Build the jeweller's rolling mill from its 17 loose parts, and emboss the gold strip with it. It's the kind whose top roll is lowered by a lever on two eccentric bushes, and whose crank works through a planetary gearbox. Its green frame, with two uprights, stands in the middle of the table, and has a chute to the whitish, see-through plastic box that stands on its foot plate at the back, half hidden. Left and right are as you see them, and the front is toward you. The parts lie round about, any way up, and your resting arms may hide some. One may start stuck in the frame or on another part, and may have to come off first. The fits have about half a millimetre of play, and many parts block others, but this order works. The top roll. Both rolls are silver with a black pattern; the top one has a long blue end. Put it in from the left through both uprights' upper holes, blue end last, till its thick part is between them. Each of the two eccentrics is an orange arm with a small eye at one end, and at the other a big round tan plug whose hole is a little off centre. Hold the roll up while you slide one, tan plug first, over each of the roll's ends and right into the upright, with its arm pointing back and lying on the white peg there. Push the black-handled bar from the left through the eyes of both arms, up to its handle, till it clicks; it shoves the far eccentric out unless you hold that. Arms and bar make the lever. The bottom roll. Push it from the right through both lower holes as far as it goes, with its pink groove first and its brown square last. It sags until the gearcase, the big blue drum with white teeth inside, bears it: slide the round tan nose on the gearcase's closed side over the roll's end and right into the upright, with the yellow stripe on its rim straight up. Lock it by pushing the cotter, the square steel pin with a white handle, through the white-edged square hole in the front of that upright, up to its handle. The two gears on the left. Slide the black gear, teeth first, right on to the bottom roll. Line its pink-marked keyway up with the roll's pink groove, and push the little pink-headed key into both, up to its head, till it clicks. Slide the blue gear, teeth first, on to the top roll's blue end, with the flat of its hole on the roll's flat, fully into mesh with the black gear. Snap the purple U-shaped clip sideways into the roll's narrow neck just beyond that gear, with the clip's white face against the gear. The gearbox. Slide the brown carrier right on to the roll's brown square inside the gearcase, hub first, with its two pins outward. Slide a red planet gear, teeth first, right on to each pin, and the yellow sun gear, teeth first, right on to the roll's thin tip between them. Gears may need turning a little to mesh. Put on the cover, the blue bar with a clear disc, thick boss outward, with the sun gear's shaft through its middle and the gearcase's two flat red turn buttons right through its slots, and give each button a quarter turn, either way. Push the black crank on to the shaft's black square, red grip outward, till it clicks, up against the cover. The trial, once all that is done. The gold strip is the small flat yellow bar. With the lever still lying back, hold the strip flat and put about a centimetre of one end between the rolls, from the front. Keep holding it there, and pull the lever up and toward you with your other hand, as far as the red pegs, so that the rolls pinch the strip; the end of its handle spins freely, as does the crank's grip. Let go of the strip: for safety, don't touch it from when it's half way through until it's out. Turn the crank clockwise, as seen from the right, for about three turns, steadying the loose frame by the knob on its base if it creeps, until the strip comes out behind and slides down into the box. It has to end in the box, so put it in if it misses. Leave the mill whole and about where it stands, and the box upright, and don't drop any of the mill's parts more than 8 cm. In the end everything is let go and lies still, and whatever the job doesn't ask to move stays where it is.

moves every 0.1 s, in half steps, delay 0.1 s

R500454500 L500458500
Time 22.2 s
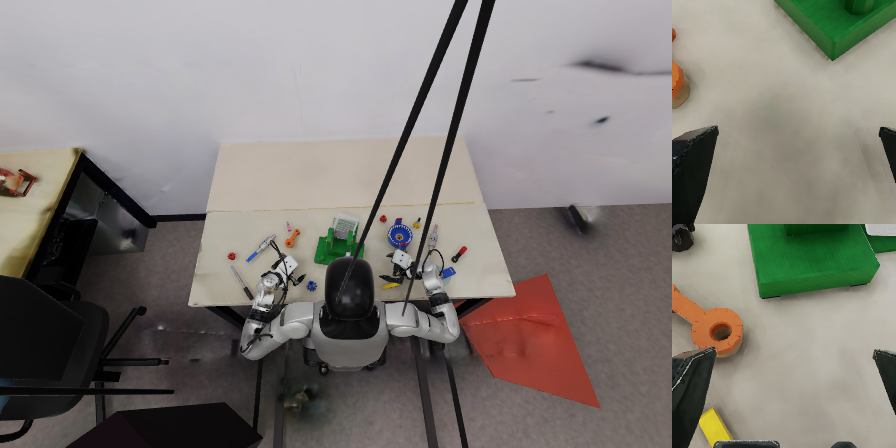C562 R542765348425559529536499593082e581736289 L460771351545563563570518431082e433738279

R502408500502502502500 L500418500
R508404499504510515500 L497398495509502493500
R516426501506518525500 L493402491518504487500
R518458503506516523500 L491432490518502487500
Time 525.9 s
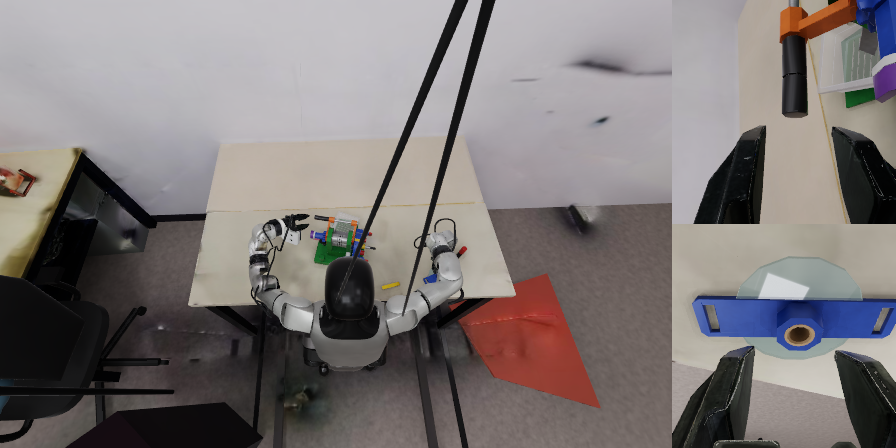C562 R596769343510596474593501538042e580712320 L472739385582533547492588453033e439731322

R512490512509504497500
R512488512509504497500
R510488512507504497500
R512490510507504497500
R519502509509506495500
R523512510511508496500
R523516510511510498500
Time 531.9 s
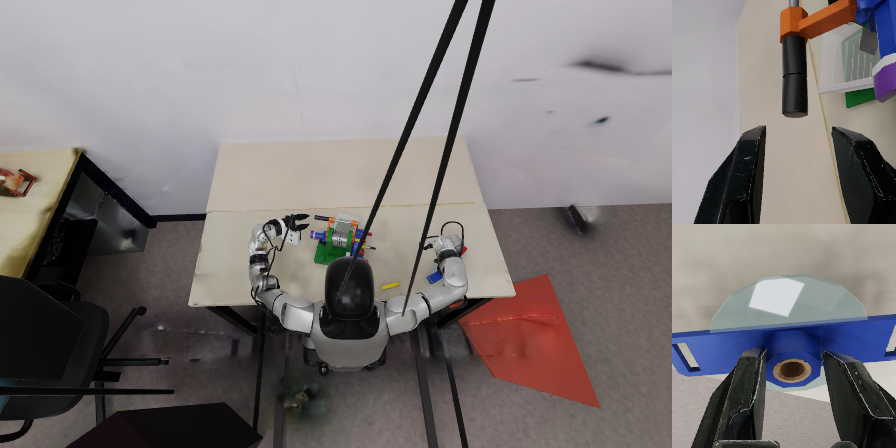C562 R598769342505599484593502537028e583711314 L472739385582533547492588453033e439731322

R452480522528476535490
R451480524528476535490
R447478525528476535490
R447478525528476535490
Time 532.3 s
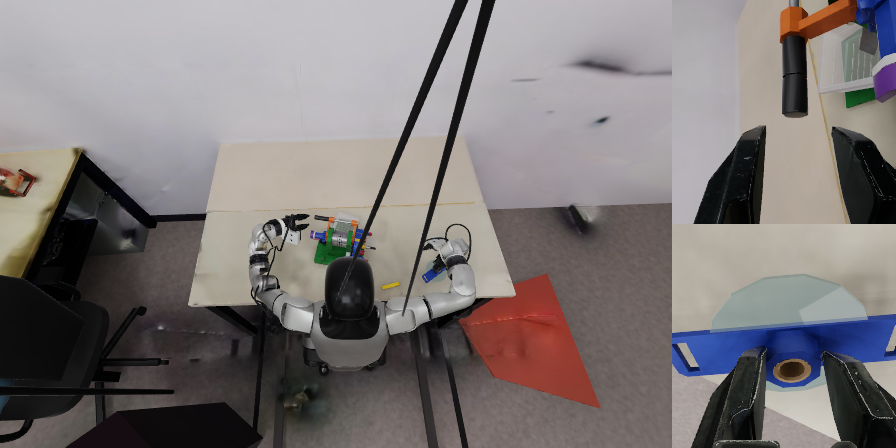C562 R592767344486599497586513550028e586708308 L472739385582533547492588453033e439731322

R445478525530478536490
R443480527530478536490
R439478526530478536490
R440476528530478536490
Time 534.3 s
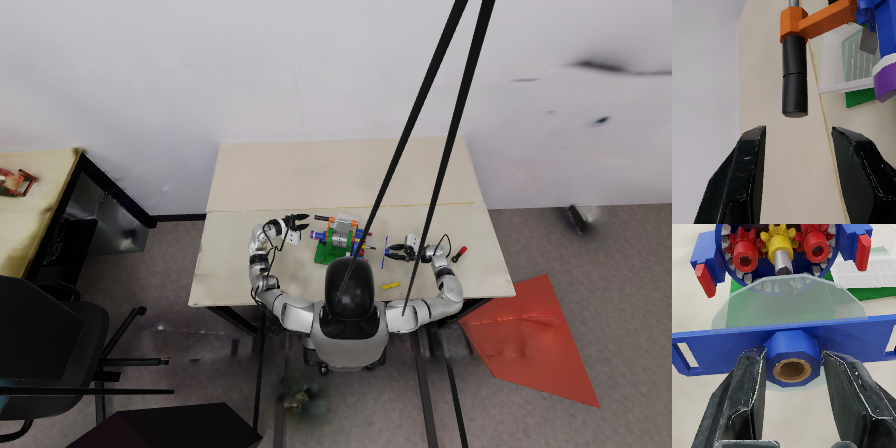C562 R544761361408534519525513596028e582727308 L472739385582533547492588453033e439731322

R474488512512494512490
R478486508510494510490
R480486509510494510490
R480486509510494510490
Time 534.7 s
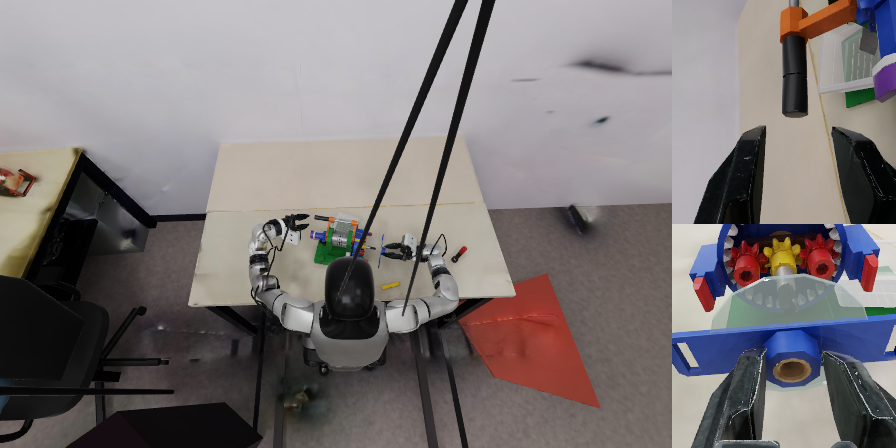C562 R540760362406528518521510597028e580729310 L472739385582533547492588453033e439731322

R480486509510494510490
R483488507509496510490
R489488506507498507490
R493488505505498505490
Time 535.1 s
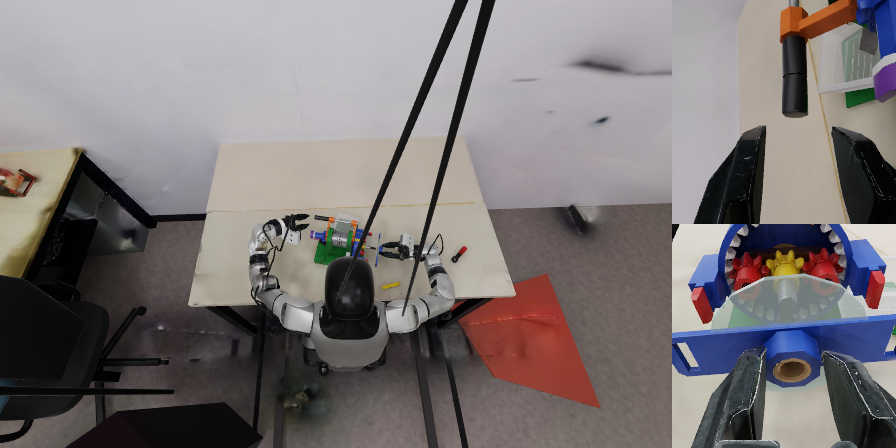C562 R538760363404524517519508598028e579731311 L472739385582533547492588453033e439731322

R495488503
R493488503
R493488503
R493488503
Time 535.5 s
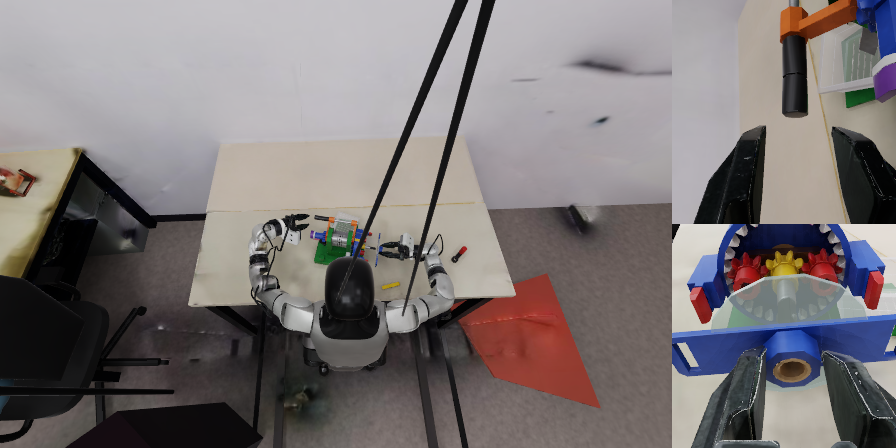C562 R538760363404523517519508598028e578731312 L472739385582533547492588453033e439731322

R493488503
R493488503
R493488503
R493488503
R494490501
R494490501
R494490501
R496492501
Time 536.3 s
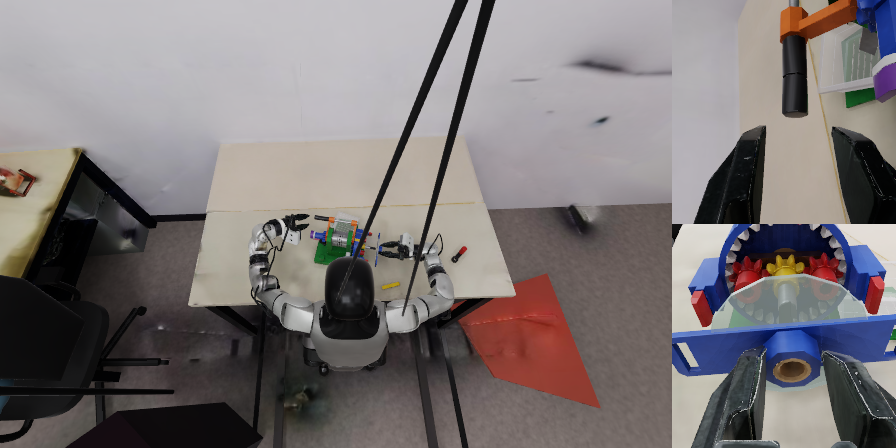C562 R538760363404523516518507598028e578731312 L472739385582533547492588453033e439731322

R496492501
R498492502
R498492502
R498492502
R498492502
R498492502
R498494502
R498494502
R498496502
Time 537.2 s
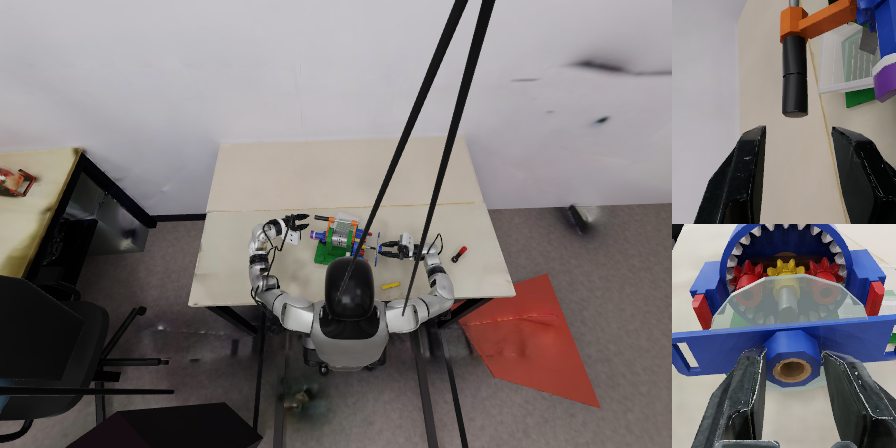C562 R538759363404522516518507598028e578731312 L472739385582533547492588453033e439731322

R498496502
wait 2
R498496502
R498494502500504502490
R493494503
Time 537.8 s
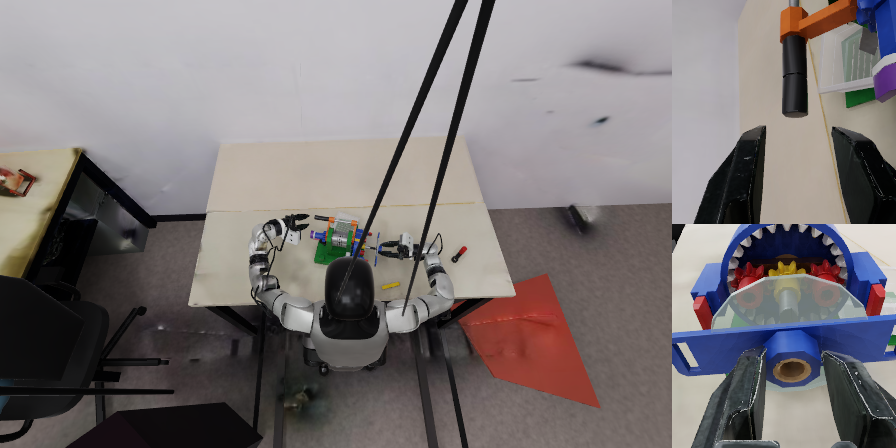C562 R537759363404522516518506598028e578731312 L472739385582533547492588453033e439731322

R492496501
R492500501
R492502501
R492504501
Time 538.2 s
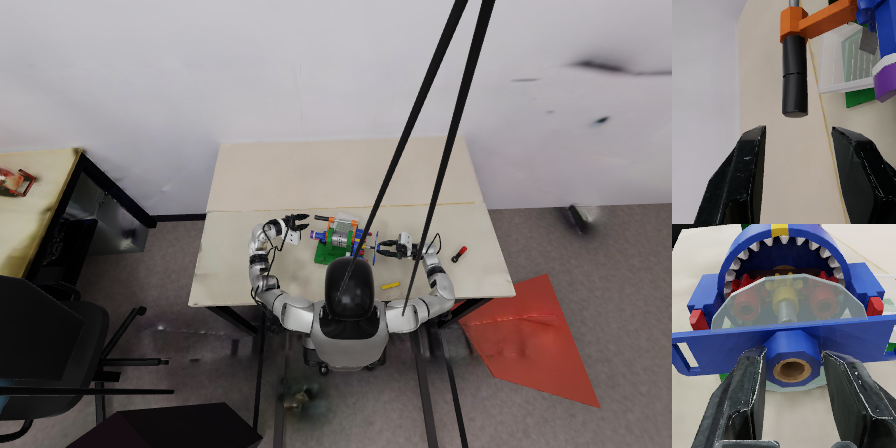C562 R536758364404521518519506598028e579731311 L472739385582533547492588453033e439731322

R488504500
R484504499
R480504499
R482504499
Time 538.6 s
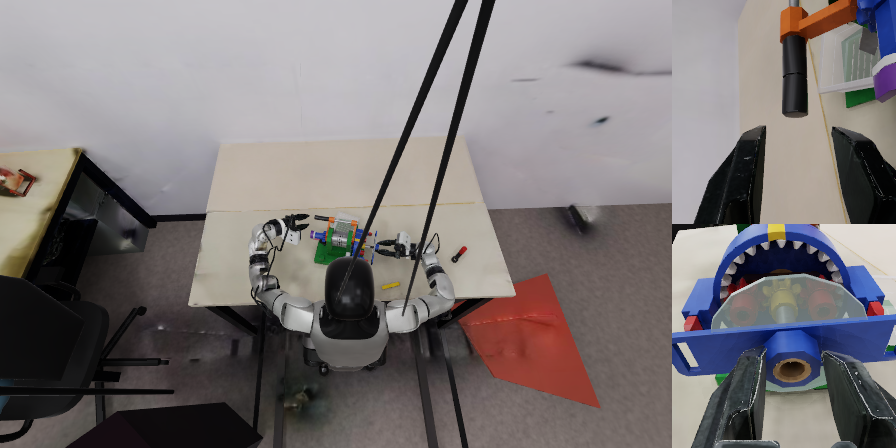C562 R534758364404521518520506598028e578731311 L472739385582533547492588453033e439731322

R482502501
R484502501
R484502499
R486504500
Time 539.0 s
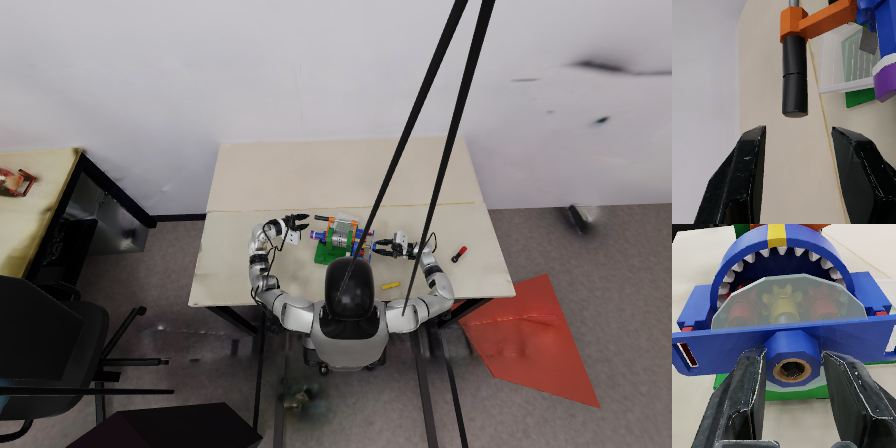C562 R532758365404521518520507598028e578731312 L472739385582533547492588453033e439731322

R486504500
R484502499
R500500500
R500500500500500500490
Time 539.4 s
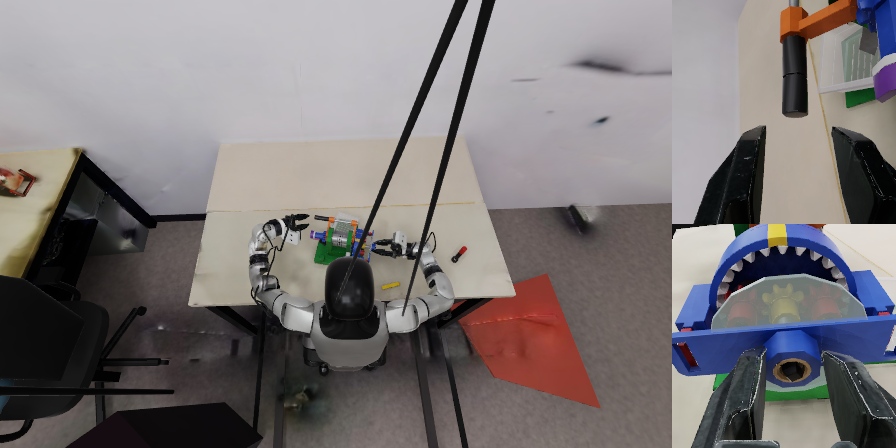C562 R531758365404522518520507598028e578731312 L472739385582533547492588453033e439731322

hold
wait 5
R504500499
R508500499
R508500499
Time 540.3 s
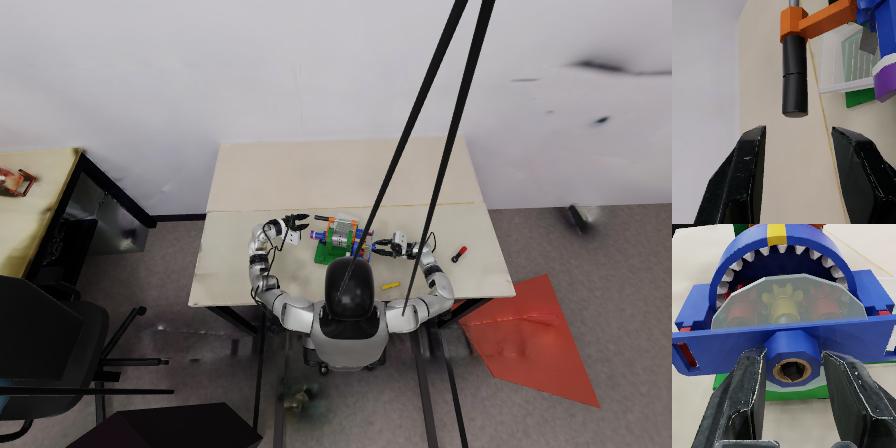C562 R531758365404522518520507598028e578731312 L472739385582533547492588453033e439731322

R508500501
R504502499
R503504494
R501502494
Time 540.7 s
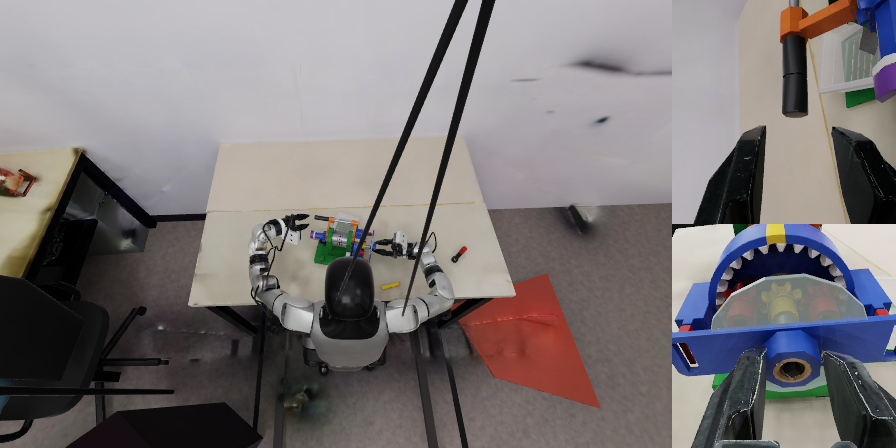C562 R532758365404522518520507598028e578731312 L472739385582533547492588453033e439731322

R501500496
R502500500
R502500502
R500500502
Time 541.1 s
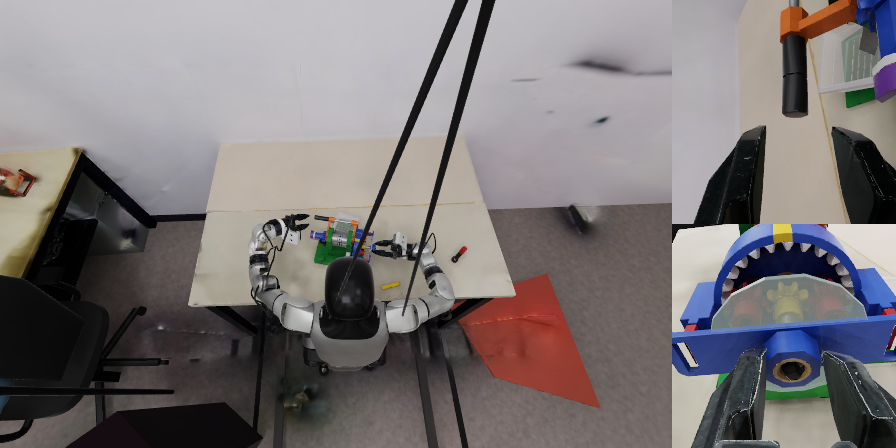C562 R532758364404521518520507598028e578731311 L472739385582533547492588453033e439731322

R498500502
R496500501
R494500501
R494500501
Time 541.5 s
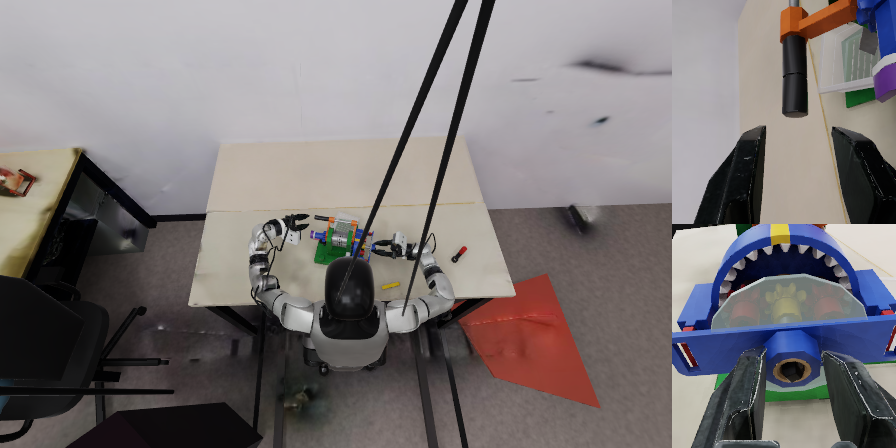C562 R531758364404521519521507598028e578731311 L472739385582533547492588453033e439731322

R492500501
R492502501
R492502501
R494500501
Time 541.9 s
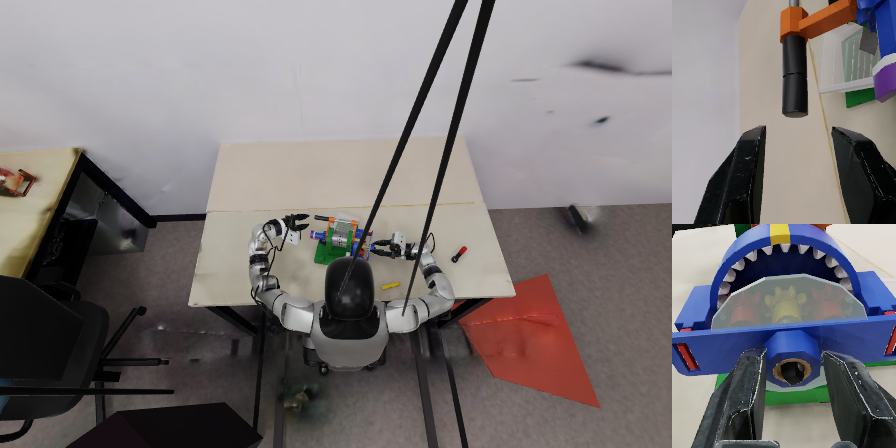C562 R530758364404521519521507598028e578731311 L472739385582533547492588453033e439731322

hold
hold
hold
hold
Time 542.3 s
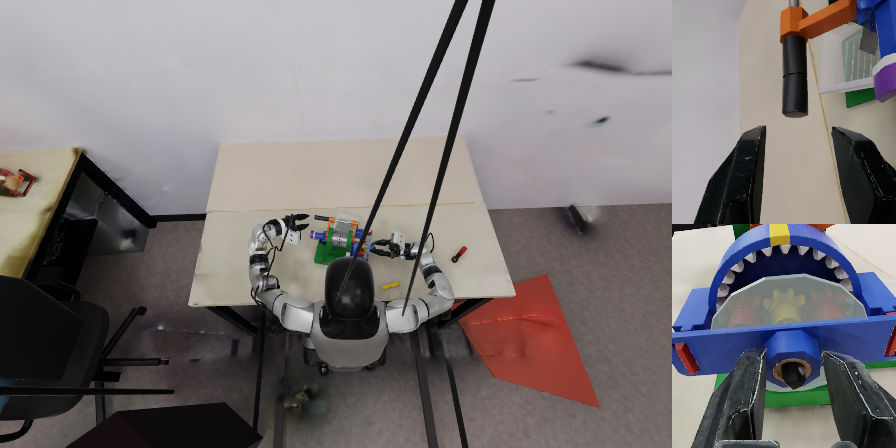C562 R530758365404522519521507598028e578732311 L472739385582533547492588453033e439731322

hold
R498502500
hold
R494502501
R489500502
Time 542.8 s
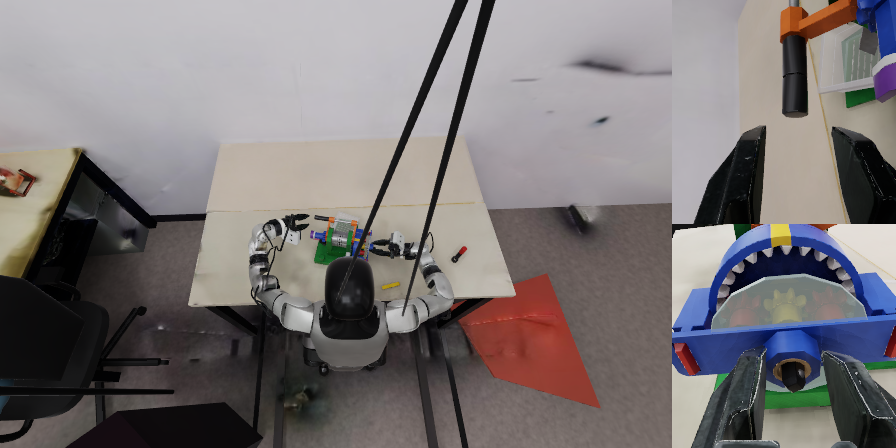C562 R529758365404522519520507598028e578732312 L472739385582533547492588453033e439731322

R487500502
R486498502
R484498501
R486498502
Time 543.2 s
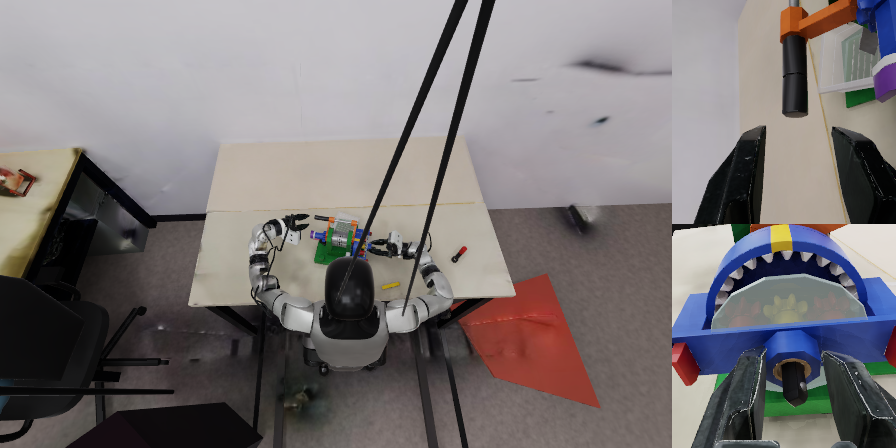C562 R527758365404522519521507598028e578732312 L472739385582533547492588453033e439731322

R490498500
R492496501
R492496501
R492498501
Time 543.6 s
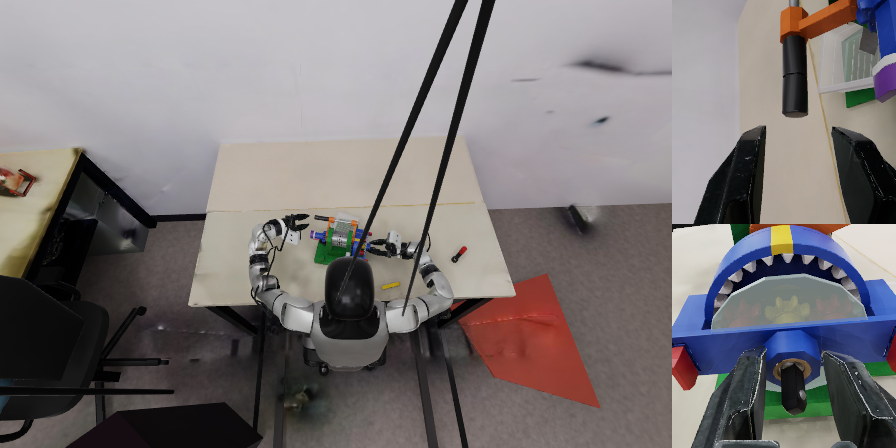C562 R527758365404523519521507598028e578732312 L472739385582533547492588453033e439731322

R500500500500500500490
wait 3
R500500500
R502502502
R502502502500500498526
R502500502500500498526
R502502500500500498522
R502504498
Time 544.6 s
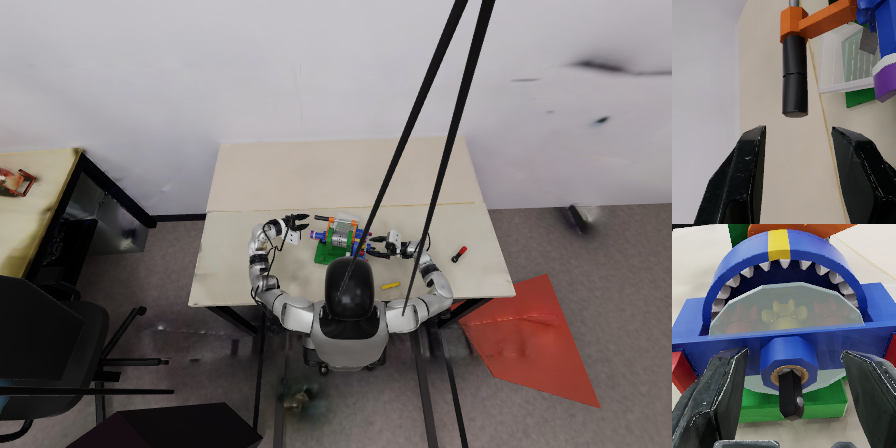C562 R527758365404523518520506598053e578731312 L472739385582533547492588453033e439731322

R504504499
R504504499
R504504499
R527498495
R552492491
R569486489
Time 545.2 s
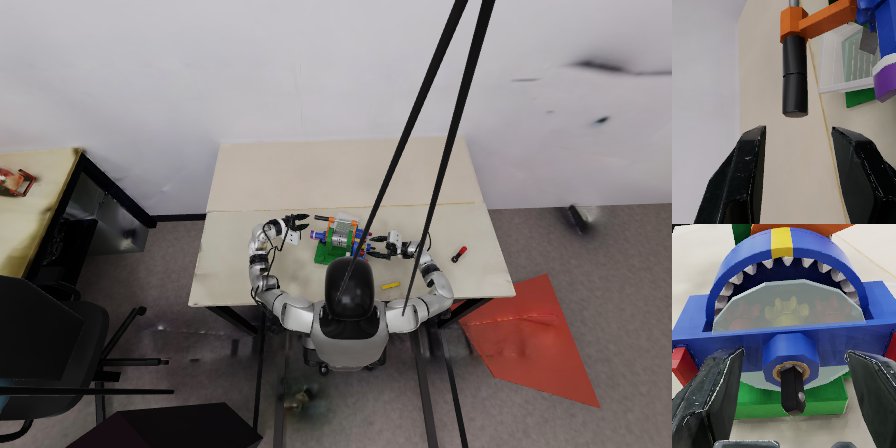C562 R530758364405524517520506598053e579730312 L472739385582533547492588453033e439731322

R573482490
R560496494508506489500
R547508498515508474500
R532516501522508465500
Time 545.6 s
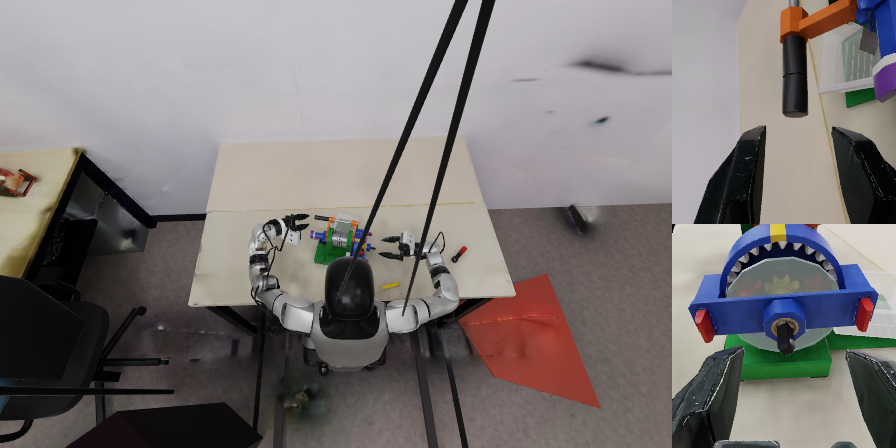C562 R540756363406529521522501598053e581727309 L472739385582533547492588453033e439731322

R521518506524508464500
R510518512528508466500
R506516515530508467500
R503512517532506469460
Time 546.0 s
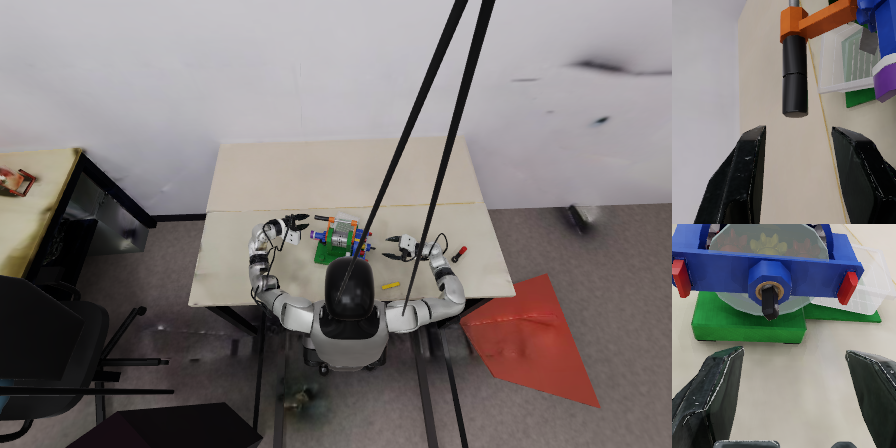C562 R542758366415543531524480595053e584724306 L472739385582533547492588453033e439731322

R503508517534506469460
R499502518535506472461
R497498520537506474480
R488492522536506478500
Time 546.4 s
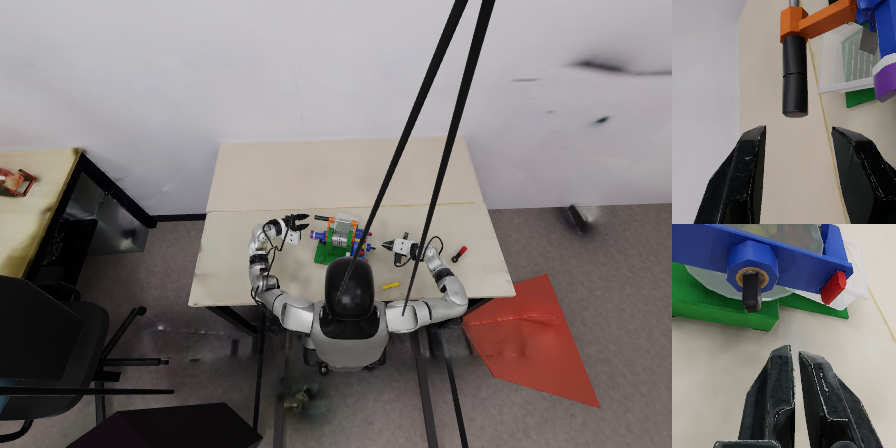C562 R541758369423548543521457588000e584723305 L472739385582533547492588453033e439731322

R486494522534506479500
R489496516525506484500
R491498515520504487500
R492498511516504491500
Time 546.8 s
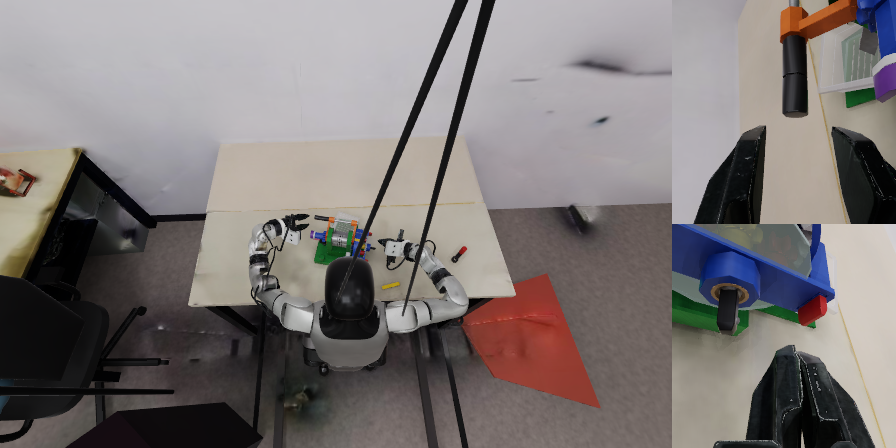C562 R538756373429547552518440578000e585723305 L472739385582533547492588453033e439731322

R492498511514504492500
R492498511513502494500
R492500511514502492500
R492500511514502492500
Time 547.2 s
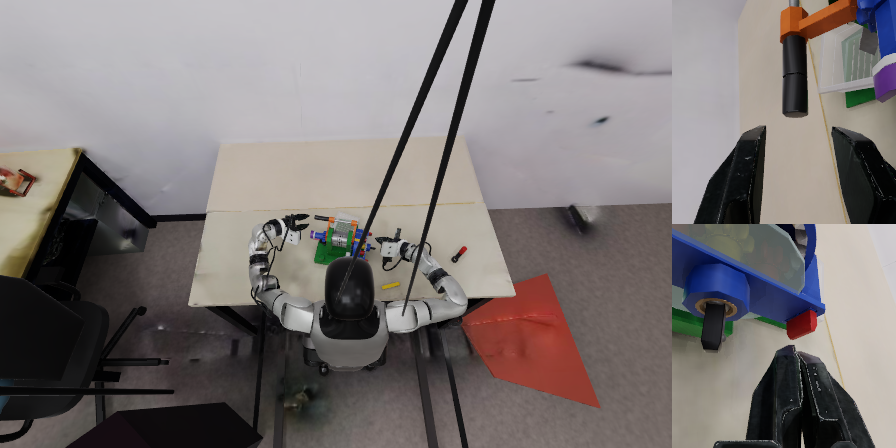C562 R536755374430545556517434573000e584724305 L472739385582533547492588453033e439731322

R497502506507502493500
hold
R504502501
R504502503
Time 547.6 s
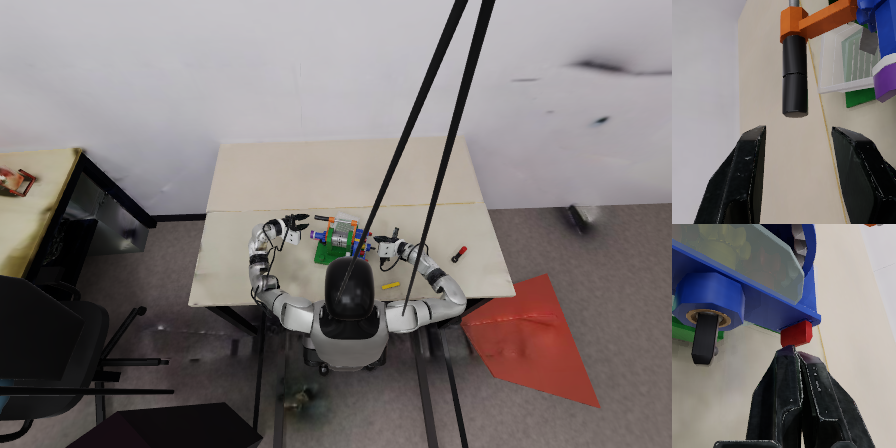C562 R535755375432544558515430570000e584724306 L472739385582533547492588453033e439731322

R504502501
R506504501
R506504501
R506504501
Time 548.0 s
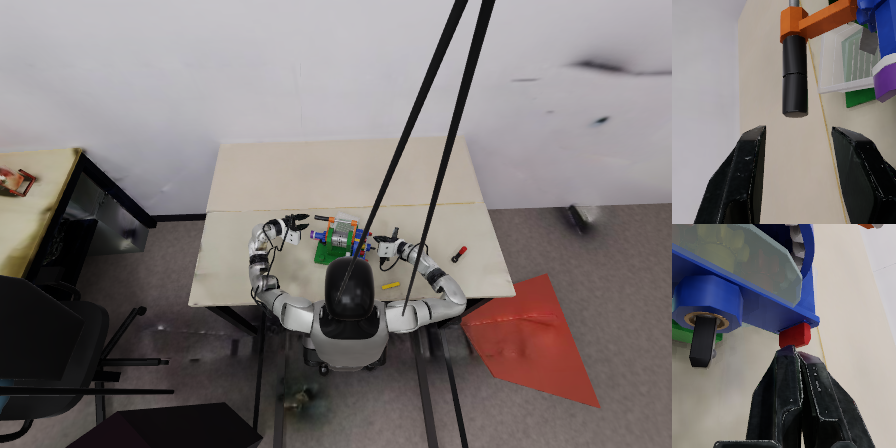C562 R535755375432544558515430570000e584724306 L472739385582533547492588453033e439731322

R506504501
R506504501
R506504501
R506504501
R506504501
R506504501
R504504501
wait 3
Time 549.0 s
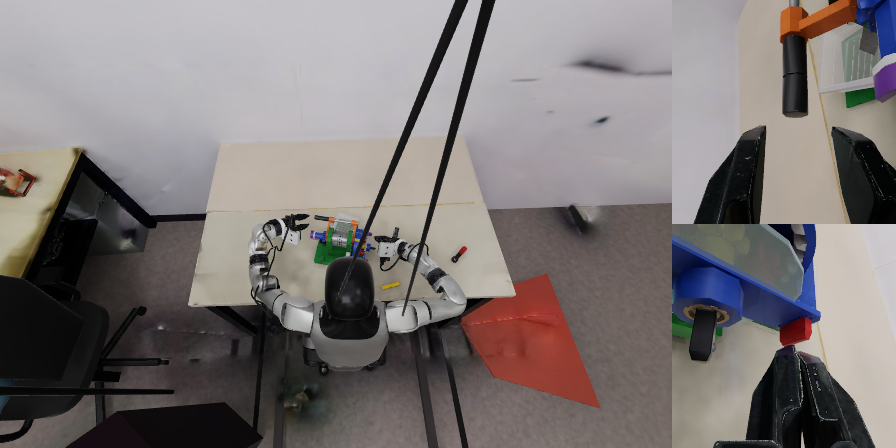C562 R535755375432545559515430570000e584725306 L472739385582533547492588453033e439731322

hold
R491500503
R481502505
R472500507
R468500509
R480500511
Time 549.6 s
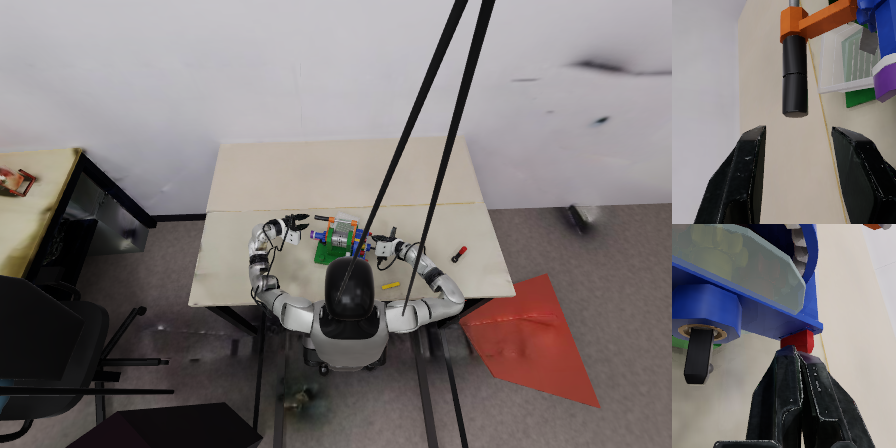C562 R532756377432544559516431570000e583726307 L472739385582533547492588453033e439731322

R492500513
R500500514
R502500514
R502502513
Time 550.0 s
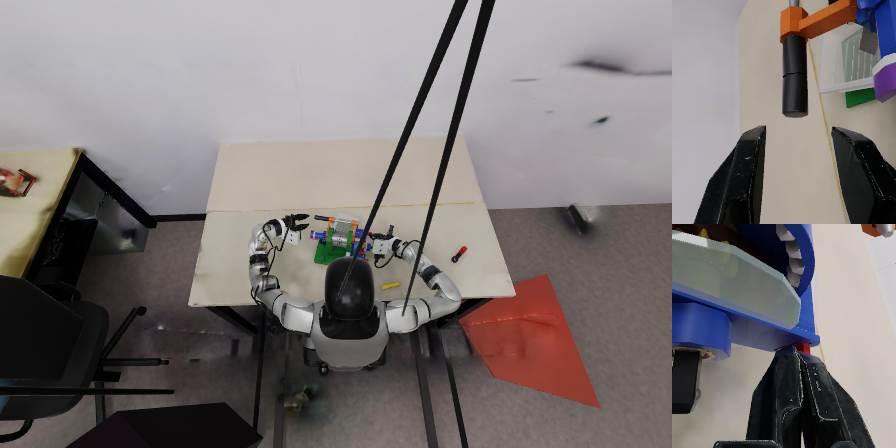C562 R531756378432545559515431570000e581727309 L472739385582533547492588453033e439731322

R500504510
R501506508
R501504508
R501506508
